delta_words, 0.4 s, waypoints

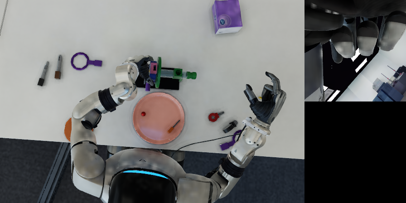R 287 631 132, -45 20 87, -70 53 -48, 47, tips -16 -67 127, -16 -128 125, -1 -82 78, 13 -84 74, 29 -88 66. L -9 815 198, 63 71 -31, 2 39 92, 72, tips 13 44 135, 11 137 134, 20 80 83, 32 82 74, 44 86 63. Camera 899, 0 99 12, 100 0 0

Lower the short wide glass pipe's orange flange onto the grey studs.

R right 0 tipaway 0 open 2t500499500i500501500r500500500 L left 1 up 1 near 1 tipnear 1 open 9t498494499i498504499m500500500
